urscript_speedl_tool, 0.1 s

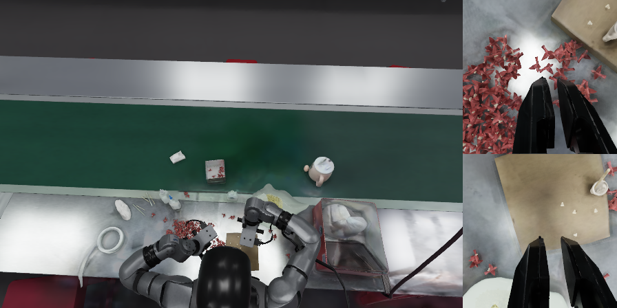R 61 952 179, -7 93 -35, -97 1 24, 14. L -89 977 163, 42 86 29, 60 -2 -80, 9. Camera 1030, 0 87 49, 100 0 0

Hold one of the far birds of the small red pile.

speedl(in_tool([0.000, 0.000, 0.000, 0.00, 0.00, 0.00]), a=5) # right
rq_move(214) # right
speedl(in_tool([-0.004, 0.010, 0.000, 0.00, 0.00, 0.00]), a=5) # left
rq_move(227) # left
